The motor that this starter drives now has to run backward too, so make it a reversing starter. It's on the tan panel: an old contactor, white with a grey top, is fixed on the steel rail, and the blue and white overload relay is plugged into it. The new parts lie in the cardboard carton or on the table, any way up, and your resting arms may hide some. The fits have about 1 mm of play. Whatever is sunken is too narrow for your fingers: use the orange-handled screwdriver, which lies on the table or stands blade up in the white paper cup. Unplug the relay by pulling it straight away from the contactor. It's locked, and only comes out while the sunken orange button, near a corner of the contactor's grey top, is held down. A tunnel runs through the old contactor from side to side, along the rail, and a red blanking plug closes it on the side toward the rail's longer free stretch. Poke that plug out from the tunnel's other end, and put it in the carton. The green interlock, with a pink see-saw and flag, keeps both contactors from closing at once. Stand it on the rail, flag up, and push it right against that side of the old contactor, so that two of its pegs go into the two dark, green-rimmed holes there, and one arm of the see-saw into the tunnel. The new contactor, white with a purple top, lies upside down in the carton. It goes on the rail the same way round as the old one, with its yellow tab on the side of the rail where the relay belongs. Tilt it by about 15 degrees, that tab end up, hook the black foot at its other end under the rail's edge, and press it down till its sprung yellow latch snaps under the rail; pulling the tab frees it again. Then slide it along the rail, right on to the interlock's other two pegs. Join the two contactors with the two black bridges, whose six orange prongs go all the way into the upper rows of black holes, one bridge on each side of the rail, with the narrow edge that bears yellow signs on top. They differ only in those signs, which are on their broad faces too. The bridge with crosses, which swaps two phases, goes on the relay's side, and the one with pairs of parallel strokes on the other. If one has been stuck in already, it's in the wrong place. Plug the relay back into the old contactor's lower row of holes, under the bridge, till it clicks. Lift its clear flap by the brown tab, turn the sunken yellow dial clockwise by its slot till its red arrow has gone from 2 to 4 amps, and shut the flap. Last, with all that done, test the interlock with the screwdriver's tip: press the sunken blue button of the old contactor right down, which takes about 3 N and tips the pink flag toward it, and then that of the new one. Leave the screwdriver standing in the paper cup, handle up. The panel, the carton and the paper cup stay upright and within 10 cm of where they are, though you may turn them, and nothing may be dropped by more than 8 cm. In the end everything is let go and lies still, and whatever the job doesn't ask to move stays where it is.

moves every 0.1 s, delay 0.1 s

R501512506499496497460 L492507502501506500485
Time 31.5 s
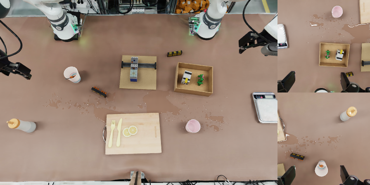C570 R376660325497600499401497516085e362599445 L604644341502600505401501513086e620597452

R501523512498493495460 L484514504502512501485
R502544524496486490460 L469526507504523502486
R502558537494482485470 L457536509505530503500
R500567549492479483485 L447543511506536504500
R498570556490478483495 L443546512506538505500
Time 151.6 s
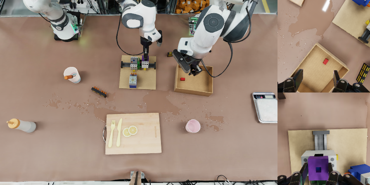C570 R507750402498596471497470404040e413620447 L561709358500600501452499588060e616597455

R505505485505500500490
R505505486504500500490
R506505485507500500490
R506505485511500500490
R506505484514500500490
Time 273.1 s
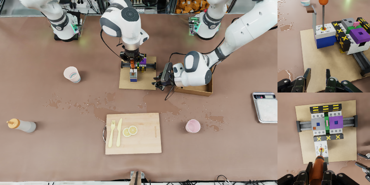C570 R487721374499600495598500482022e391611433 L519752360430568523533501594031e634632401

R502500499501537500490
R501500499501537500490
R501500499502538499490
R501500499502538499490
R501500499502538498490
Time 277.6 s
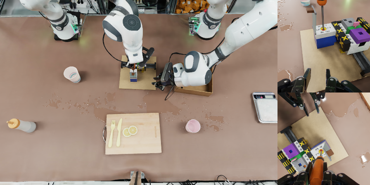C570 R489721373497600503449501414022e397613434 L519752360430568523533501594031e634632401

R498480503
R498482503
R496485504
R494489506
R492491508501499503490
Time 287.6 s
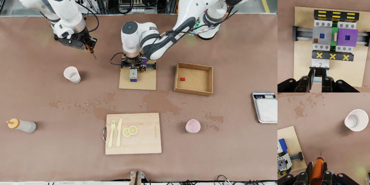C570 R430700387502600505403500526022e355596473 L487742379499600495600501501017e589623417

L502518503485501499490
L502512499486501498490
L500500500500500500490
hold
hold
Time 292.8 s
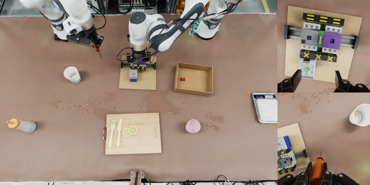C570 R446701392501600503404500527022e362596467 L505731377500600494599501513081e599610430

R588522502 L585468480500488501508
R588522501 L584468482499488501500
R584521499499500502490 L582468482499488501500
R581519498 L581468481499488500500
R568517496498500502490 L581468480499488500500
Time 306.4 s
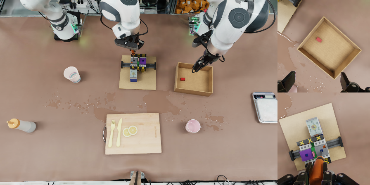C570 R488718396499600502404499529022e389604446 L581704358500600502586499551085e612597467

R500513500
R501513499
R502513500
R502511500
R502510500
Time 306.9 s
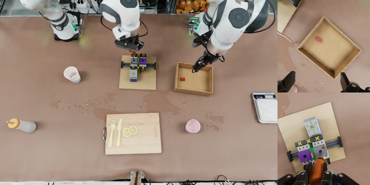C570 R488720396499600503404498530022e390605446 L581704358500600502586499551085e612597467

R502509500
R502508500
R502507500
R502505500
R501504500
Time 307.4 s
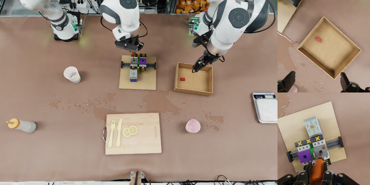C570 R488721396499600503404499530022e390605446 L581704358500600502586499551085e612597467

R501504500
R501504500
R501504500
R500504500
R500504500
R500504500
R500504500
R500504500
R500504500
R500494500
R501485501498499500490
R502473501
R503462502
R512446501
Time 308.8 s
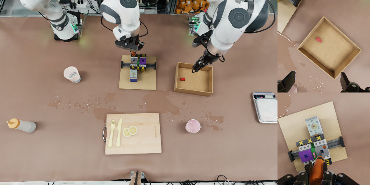C570 R489719396501600502404500529022e390605446 L581704358500600502586499551085e612597467

R520434500
R534452498
R542476498
R535502498499502502490
R527520496499503503490
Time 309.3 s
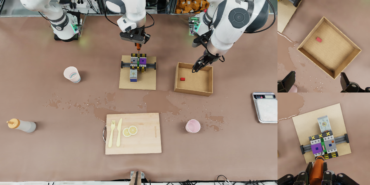C570 R499708398503600501404502527022e392605446 L581704358500600502586499551085e612597467

R516523493499503503490
R510517490498502502490
R505503490498502502490
R503492490497502502490
R501489491497502502490
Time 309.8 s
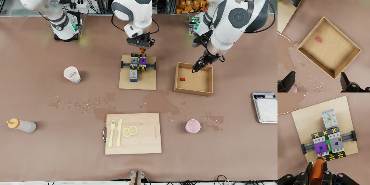C570 R503718398501600503404500527022e398610443 L581704358500600502586499551085e612597467

R500489491497502502490
R500489492497502502490
R500489492497502502490
R500490494498502502490
R500492496
R500495498
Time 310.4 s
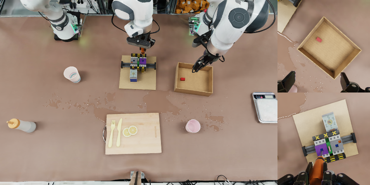C570 R503715396500600500404500529022e398610443 L581704358500600502586499551085e612597467

hold
hold
R500502501
R500502501
hold
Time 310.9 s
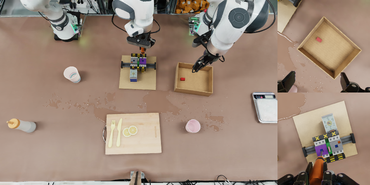C570 R503715396499600500404499529022e398610443 L581704358500600502586499551085e612597467

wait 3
R501501501
R501504500
R501506500500500499490
R501508500
R501507500
R501505500
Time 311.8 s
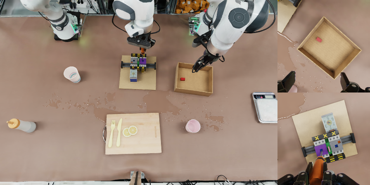C570 R503716396499600501404499529022e398610442 L581704358500600502586499551085e612597467

R500503500
hold
hold
R499502500
R498502501
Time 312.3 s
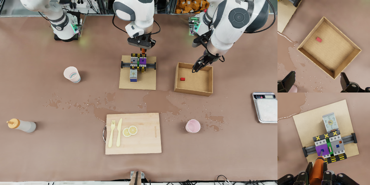C570 R504717396500600500404500529022e399610442 L581704358500600502586499551085e612597467

R497501501
R498500500
R498499500
R498498500
R498498500
R498498500
R498498500
R498498500
R498498500
R498498500
R499498500
R499499500
hold
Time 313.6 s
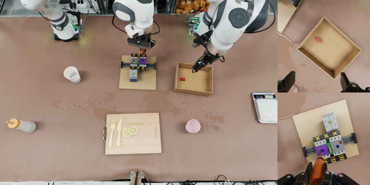C570 R503717396500600500404500529022e398610442 L581704358500600502586499551085e612597467

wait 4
R500501500
R500502500
R500504500
R500504500
R500506500
R500507500
R501509500
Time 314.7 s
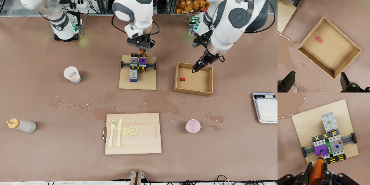C570 R503719396500600500404500529022e398610442 L581704358500600502586499551085e612597467

R501510499
R502511499
R502512498
R503510498
R503509498
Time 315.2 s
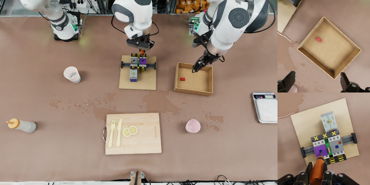C570 R502720396500600500404500529022e398610442 L581704358500600502586499551085e612597467

R503508498
R503508498
R503508498
R503508498
R503507498
R503506498
R502504499
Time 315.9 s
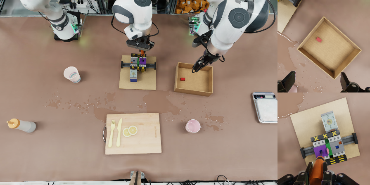C570 R503721396500600500404500529022e399610442 L581704358500600502586499551085e612597467

R502503499
R502503499
R502503499
R502503499
R502503499
R502503499
R502503499
R502503499
R502503499
R502503499
R502505499
R502506499
R502506499
R502506499
R502506499
R502506499
R502506499
R502506499
R502506499
R502506499
R502506499
R502506499
R502506499
R502506499
R502506499
R502506499
R502506499
R502496499
R502485499
R501472499
R499460499
R482447496501500501490
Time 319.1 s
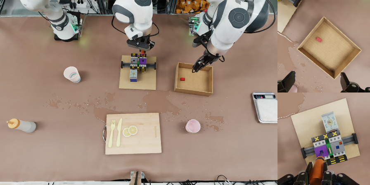C570 R503719395500600500404500529022e397610442 L581704358500600502586499551085e612597467

R464436494501499502490
R441435491502498503490
R424437490502497503490
R413448492503497502490
R406459497504497502490
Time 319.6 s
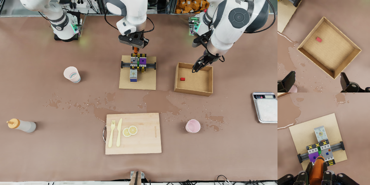C570 R484701386494600498405494529022e387604447 L581704358500600502586499551085e612597467

R404470500505497501490
R404476502505497501490
R405481502505497501490
R407484503505497500490
R408487502505497500490
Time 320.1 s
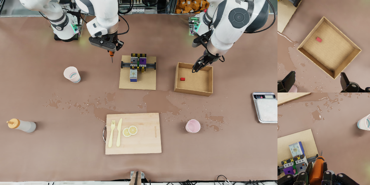C570 R454696379488599501405488528022e373598455 L581704358500600502586499551085e612597467

R409490502504497500490
R409494501504497500490
R409497500503496501490
R409503498502496502490
R411507498502496502490
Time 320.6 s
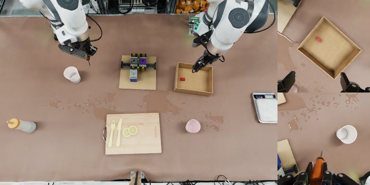C570 R421697372484599505405483527022e362596461 L581704358500600502586499551085e612597467

R419515499501496502490
R426522499501496501490
R447524502500495500490
R465523505500496499490
R483512508500496498490
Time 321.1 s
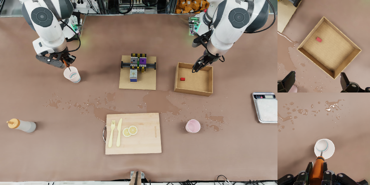C570 R395708368479598507406478526022e358596463 L581704358500600502586499551085e612597467

R494503508499496498490
R498496507499496498490
R498493505499496498490
R498493506499497498490
R498493506500497498490
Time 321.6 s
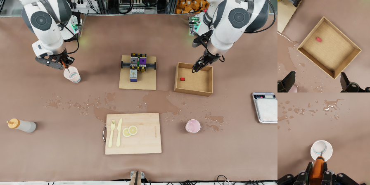C570 R394710369479598507406478525022e357596464 L581704358500600502586499551085e612597467

R498493506499497498490
R498493506
R498495506
R499497504
R500499502
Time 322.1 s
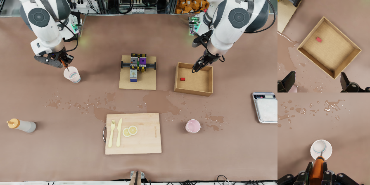C570 R393708370481598505405480523022e356596466 L581704358500600502586499551085e612597467

hold
R502502499
R502502498
R502502498
R501502498
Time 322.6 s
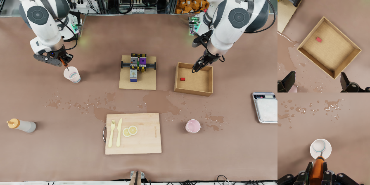C570 R393708371481598505405480523022e355596467 L581704358500600502586499551085e612597467

R501502498
R501502498
R501502498
R501502498
R503514499501501502490
R504525500501501504490
R504538500502501507490
R503547500502501509490
R501551498502501511490
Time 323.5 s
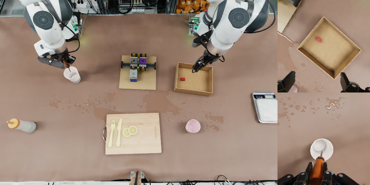C570 R394716371478597507405477522022e359596462 L581704358500600502586499551085e612597467

R500551497502501512490
R499546496501501511490
R500540496501501510490
R501527494500501508490
R501517493499501507490
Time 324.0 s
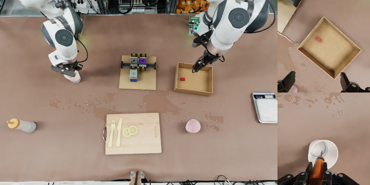C570 R394735372468594511408466520022e368598450 L581704358500600502586499551085e612597467

R502509492498501506490
R502506492498501505490
R502505493498501505490
R502506494498501505490
R502504494498501504490
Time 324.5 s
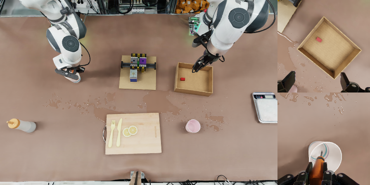C570 R394739372464593512410463521022e371599445 L581704358500600502586499551085e612597467

R502502494498501503490
R502500494498501503490
R501499494498501503490
R501499494498501503490
R501499494498501503490
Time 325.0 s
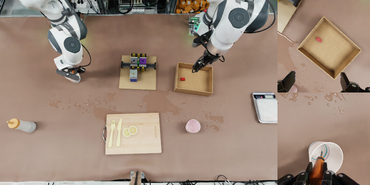C570 R394740372464592511410462521022e372600444 L581704358500600502586499551085e612597467

R501499495
R500499497
R499499499
R497498500
R497498500
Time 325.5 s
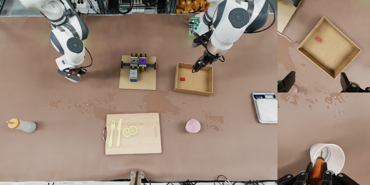C570 R395740370462592510411460522022e373600443 L581704358500600502586499551085e612597467

R497498501
R499499501
hold
hold
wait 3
R499499501500499500524
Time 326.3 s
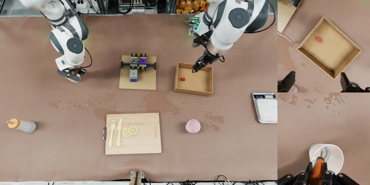C570 R395740370461592510411460522022e373600443 L581704358500600502586499551085e612597467

R499499501500499500524
R499499501500499500524
R500499501500500499516
hold
hold
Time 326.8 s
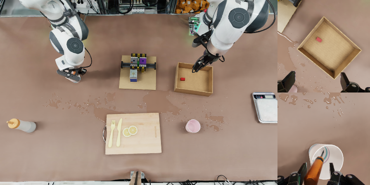C570 R395740370461592510411460522046e373600443 L581704358500600502586499551085e612597467

hold
hold
hold
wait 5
R504490501
R508480500
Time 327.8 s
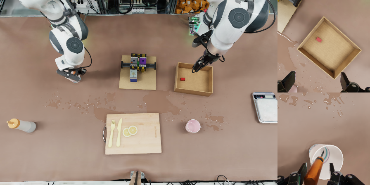C570 R395738370462592510411460522046e372600445 L581704358500600502586499551085e612597467

R513463499
R518450498
R519440499
R516435500
R512445501
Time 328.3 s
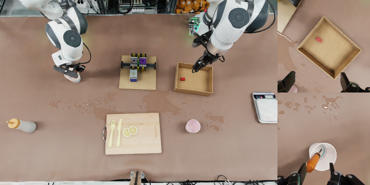C570 R397720368461592509411460522046e368598451 L581704358500600502586499551085e612597467

R509457502
R508476502
R508491503
R508499502
R508502502
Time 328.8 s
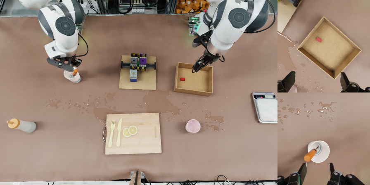C570 R398711369462592508411461522046e365597456 L581704358500600502586499551085e612597467

R508502502
R508502502
R508502500
R506502498
R504502496
